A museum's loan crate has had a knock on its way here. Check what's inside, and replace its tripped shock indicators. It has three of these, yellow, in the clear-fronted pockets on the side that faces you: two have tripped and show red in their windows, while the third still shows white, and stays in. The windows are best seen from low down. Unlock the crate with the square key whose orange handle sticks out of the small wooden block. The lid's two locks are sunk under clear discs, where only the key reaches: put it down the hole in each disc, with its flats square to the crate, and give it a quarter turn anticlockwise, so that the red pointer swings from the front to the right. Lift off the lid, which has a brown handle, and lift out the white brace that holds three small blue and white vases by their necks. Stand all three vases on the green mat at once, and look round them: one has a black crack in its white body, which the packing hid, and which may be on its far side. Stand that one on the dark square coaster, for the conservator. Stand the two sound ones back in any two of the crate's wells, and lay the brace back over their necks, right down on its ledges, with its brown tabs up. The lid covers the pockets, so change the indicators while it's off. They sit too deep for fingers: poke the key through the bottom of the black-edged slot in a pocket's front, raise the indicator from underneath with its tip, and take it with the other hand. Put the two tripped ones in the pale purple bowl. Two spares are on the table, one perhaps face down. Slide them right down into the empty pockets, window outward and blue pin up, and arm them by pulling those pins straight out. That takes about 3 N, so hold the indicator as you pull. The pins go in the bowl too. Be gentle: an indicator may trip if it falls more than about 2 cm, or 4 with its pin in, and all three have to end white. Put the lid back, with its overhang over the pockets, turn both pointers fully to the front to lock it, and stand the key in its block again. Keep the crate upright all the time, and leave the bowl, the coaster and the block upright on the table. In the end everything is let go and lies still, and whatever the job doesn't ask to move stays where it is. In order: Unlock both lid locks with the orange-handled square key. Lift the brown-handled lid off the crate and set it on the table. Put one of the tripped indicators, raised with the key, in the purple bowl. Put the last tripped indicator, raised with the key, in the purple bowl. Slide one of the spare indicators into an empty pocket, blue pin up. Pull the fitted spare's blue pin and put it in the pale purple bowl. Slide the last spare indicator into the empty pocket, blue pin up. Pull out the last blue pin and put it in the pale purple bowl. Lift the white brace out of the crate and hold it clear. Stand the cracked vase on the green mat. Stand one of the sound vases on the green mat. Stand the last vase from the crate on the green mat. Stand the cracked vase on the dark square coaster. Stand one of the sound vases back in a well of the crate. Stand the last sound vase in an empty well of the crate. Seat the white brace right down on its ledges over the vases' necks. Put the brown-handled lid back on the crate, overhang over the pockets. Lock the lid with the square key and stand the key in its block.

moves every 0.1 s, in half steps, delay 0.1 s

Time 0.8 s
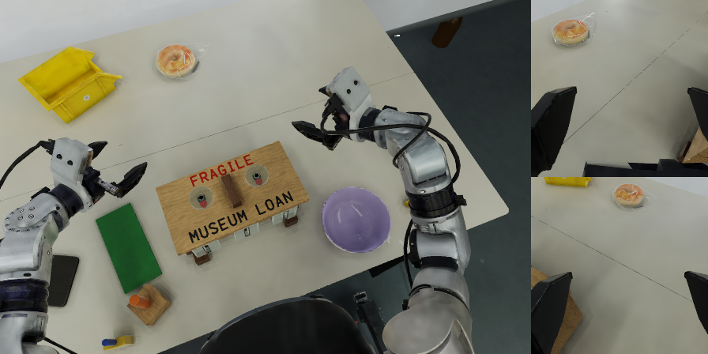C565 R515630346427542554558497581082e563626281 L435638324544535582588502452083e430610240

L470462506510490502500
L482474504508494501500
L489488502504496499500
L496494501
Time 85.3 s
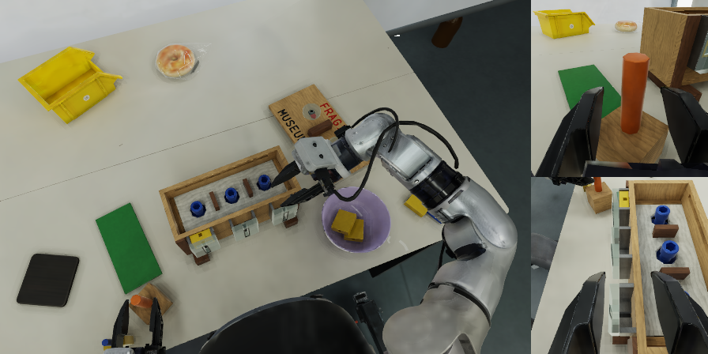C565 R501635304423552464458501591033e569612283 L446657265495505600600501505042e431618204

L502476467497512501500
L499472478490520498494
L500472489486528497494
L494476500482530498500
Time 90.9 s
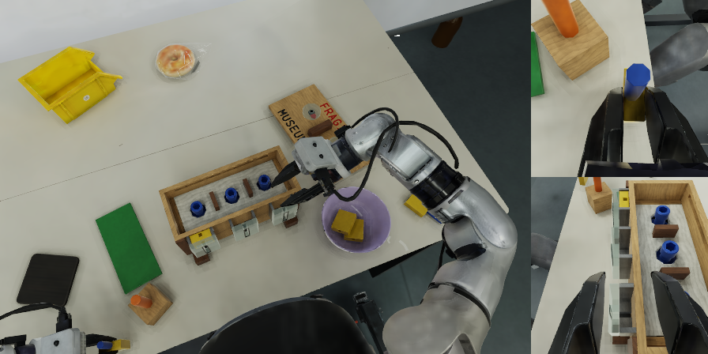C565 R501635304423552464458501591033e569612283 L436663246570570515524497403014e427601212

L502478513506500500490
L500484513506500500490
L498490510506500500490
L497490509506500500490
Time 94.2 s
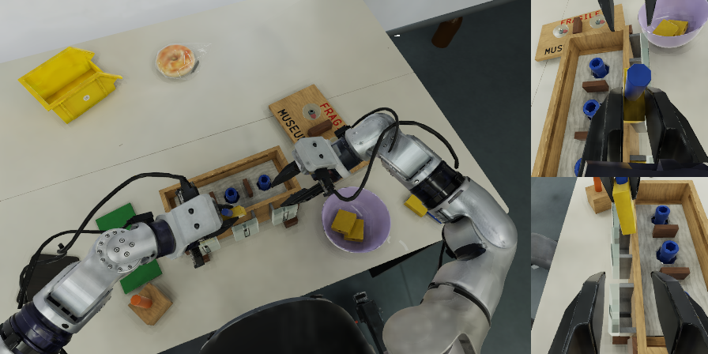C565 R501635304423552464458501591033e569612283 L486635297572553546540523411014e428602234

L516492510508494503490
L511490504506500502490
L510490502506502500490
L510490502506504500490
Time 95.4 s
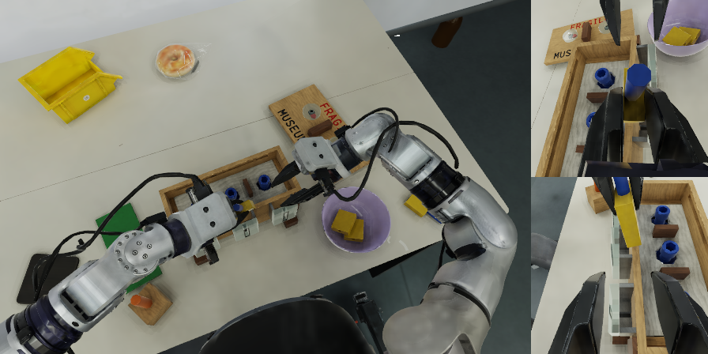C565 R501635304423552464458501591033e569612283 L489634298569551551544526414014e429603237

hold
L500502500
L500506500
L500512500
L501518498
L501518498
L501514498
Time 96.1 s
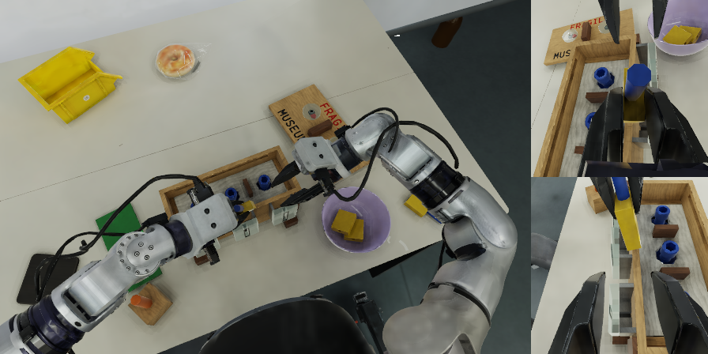C565 R501635304423552464458501591033e569612283 L489636299569551551543527414014e428604237

L498514493
L496516488
L495516485
L493512485
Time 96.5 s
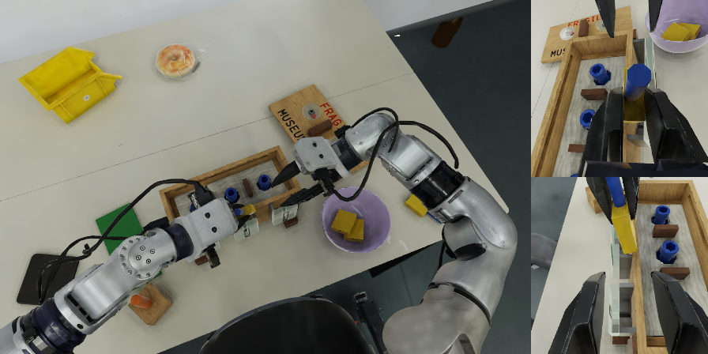C565 R501635304423552464458501591033e569612283 L489638297569551551543527414014e428604236

L494512487
L494512487
L492512493483504494490
L488512498468508488490
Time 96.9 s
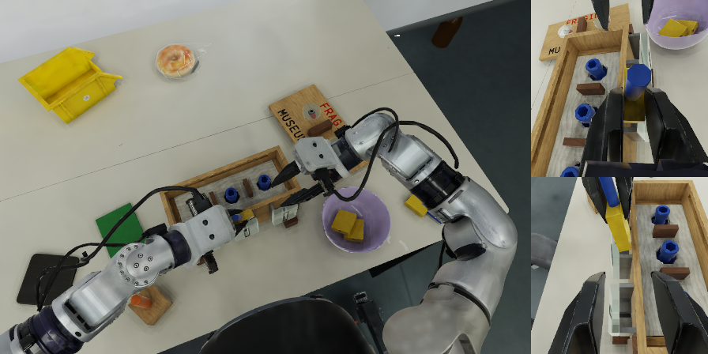C565 R501635304423552464458501591033e569612283 L488639296570551551543527414014e428605235

L490516505456508486490
L491520507454506492490
L495522507464502506490
L499520504475500516490
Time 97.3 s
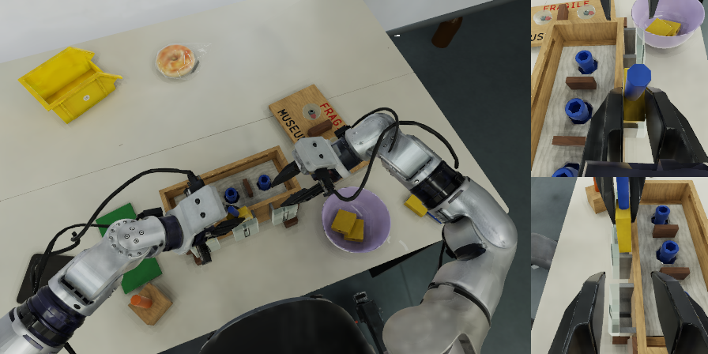C565 R501635304423552464458501591033e569612283 L488640297575557535539505408014e430604240

L501522503481498523490
L505522504482498525490
L504522501487498517490
L501522498493498506490
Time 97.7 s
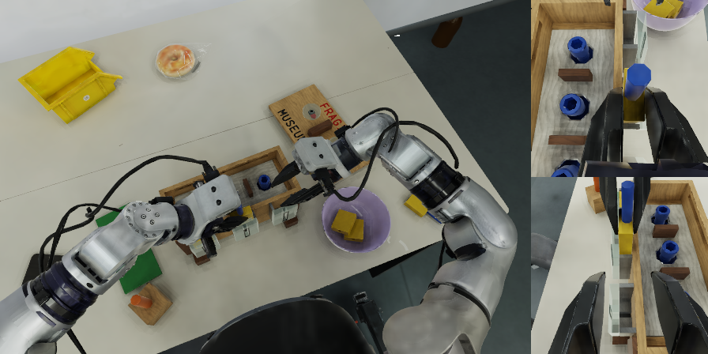C565 R501635304423552464458501591033e569612283 L488643297567568530538503408014e432602245

L501518498
L501518498
L501512498
L501506498
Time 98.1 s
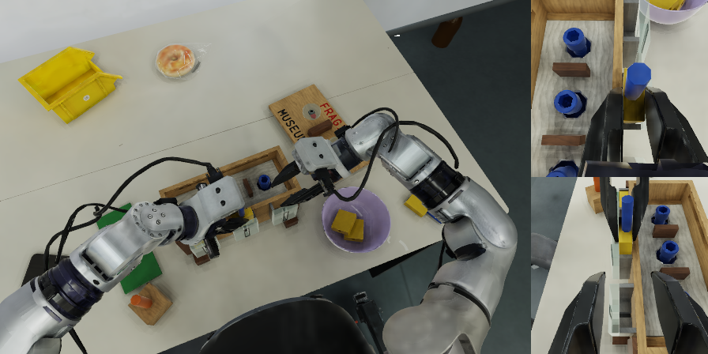C565 R501635304423552464458501591033e569612283 L488645297566570529539502408014e433602246

L501504498
L501504498
hold
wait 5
R494502498 L501500498498500499517
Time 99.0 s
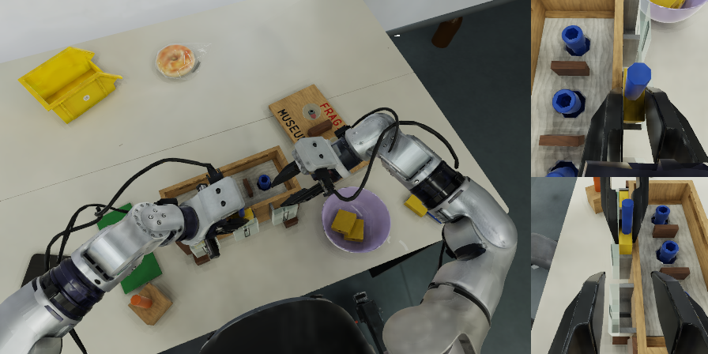C565 R501635304423552464458501591033e569612283 L488646297566570529539501408014e433603247

R487502495 L501500498498500499517
R471506487 L500500500500500500513
R456512480
R449514477
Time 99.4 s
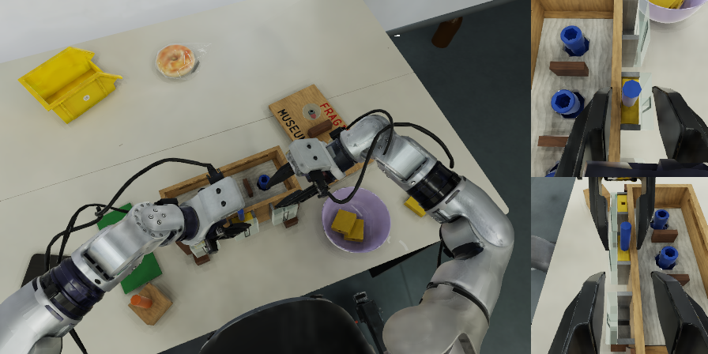C565 R496636302422552464458500591033e568613284 L489646297566570529539501408029e433603247

R449516477
R462514482 L494498498501500496500
R473512486 L489494496505500493500
R488508493 L481490493507500486500
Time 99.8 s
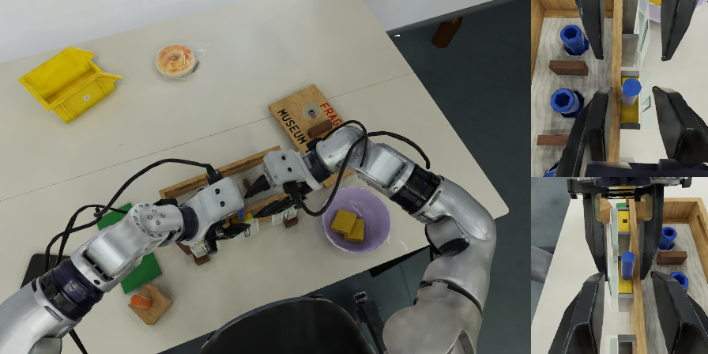C565 R489637299422551464458501591033e565614285 L487646297567568529540500408029e432603245

R493504495 L477486492509502480500
R498502499 L482486491509504482500
L487486495507504486500
L494488500505502491471
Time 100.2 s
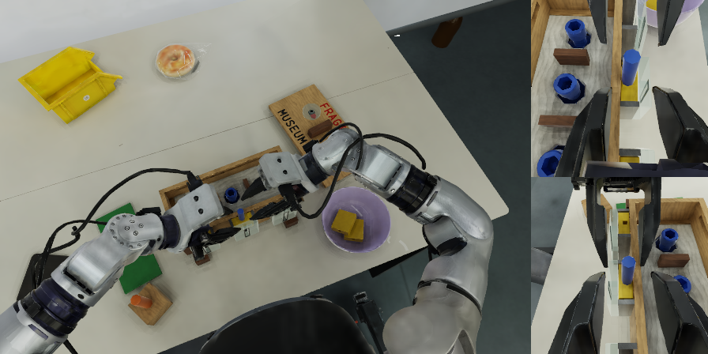C565 R488638299422551464458501591033e564615286 L485645295574560530538499408029e430605240

L495492502503500497471
L497496501503500499485
L496498501
L496498501
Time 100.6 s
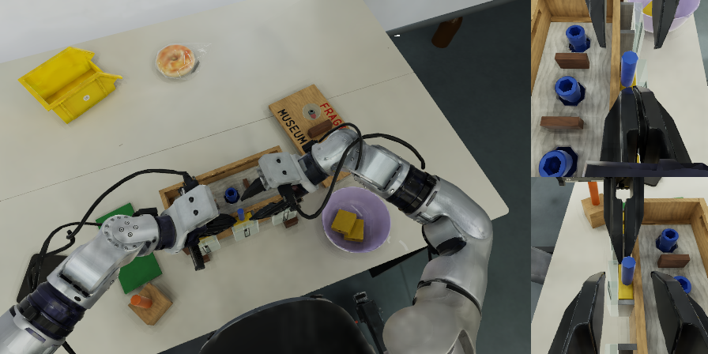C565 R488638298422552464458501591033e564615286 L485645295575558530538499407000e429605239

L497498501
hold
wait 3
R496504499
R492506497 L500502500
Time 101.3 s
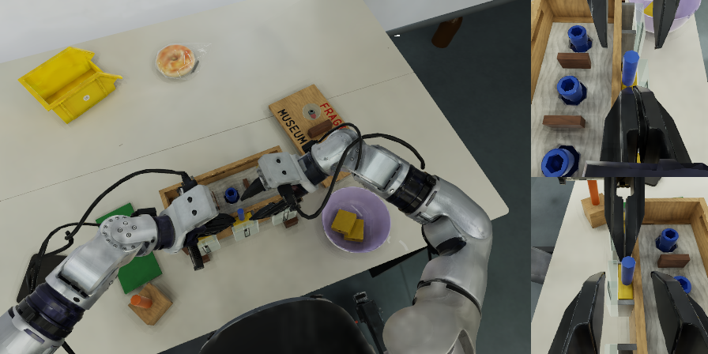C565 R488638298423552464458501591033e564615286 L484644295575558531538500408000e429605239

R488508493 L502506501
R486510493 L504508501
R486510493503500499500 L506510502
R489508494 L508512503
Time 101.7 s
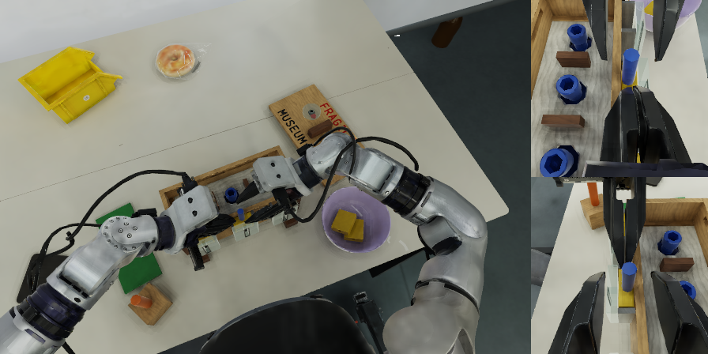C565 R486639298423552464458501591033e563616286 L484645295575558531538500408000e429605239

R495504496 L506512502
L504508499
R499500497500500500466 L504506499
R498500499500500500466 L504504499
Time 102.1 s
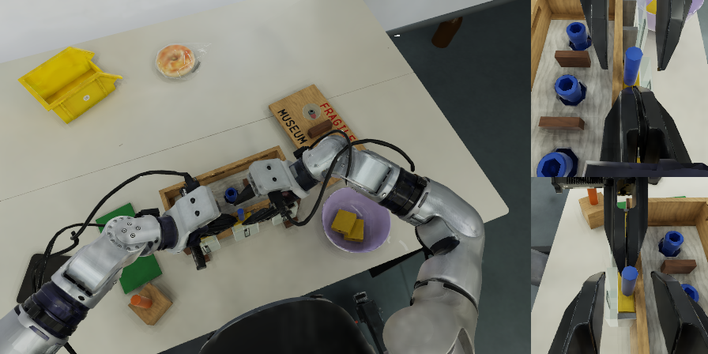C565 R485640297423553464459501591019e562616286 L485646296575558531538500408000e429606239

R499500497499500502481 L503504499
R499500497499500502491 L503504499
R500500500501500503491 L503502499
R500500500502500501491
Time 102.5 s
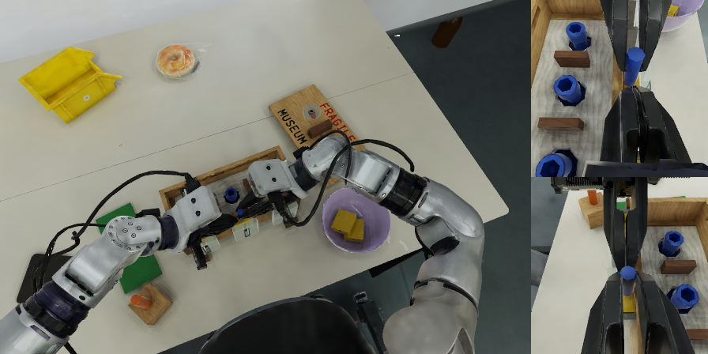C565 R485640297423553464459501591009e562616286 L485646296575558531538500408000e429606239

R500498500
R500496500
R500492500
R500486500
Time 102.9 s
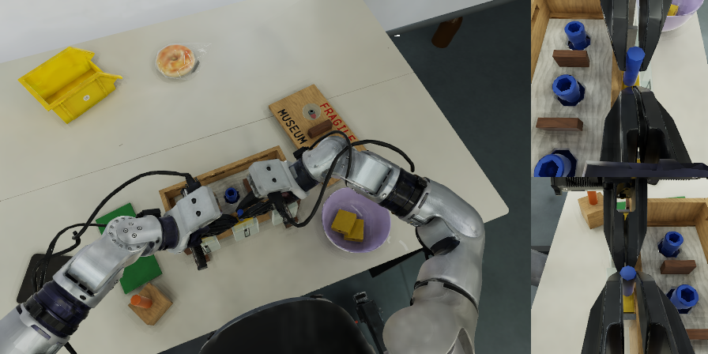C565 R485640297423553465459500591009e562616286 L485647296575558531538500408000e429606239

R500480500
R499474502
R500468500
R499462502
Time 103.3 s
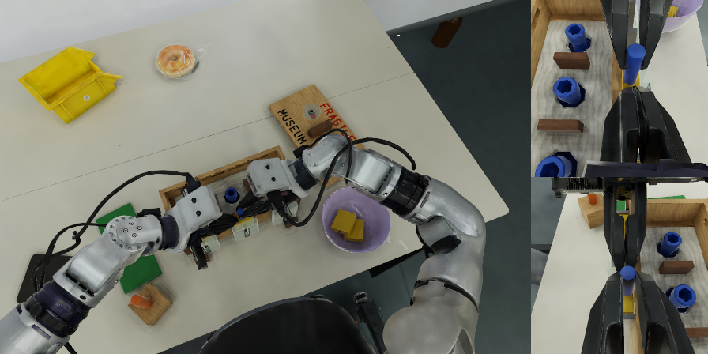C565 R485637297423553465459499591009e562615287 L485646296576558531538500408000e429606240

R500464500
R502464501
R502472501
R501478503
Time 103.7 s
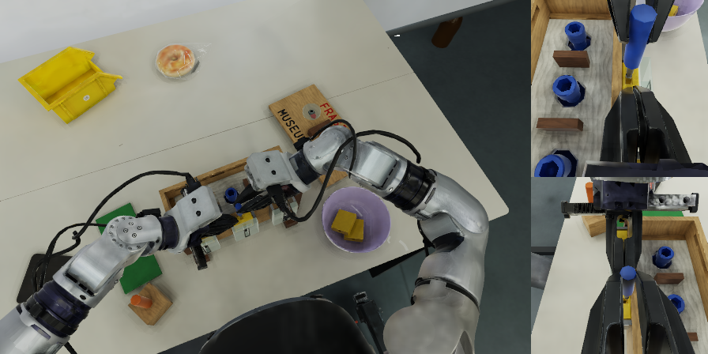C565 R485633297423553466458499591009e562612287 L485647296575558531538500408000e429606240

R501486503
R501492503
R503494503
R503494503
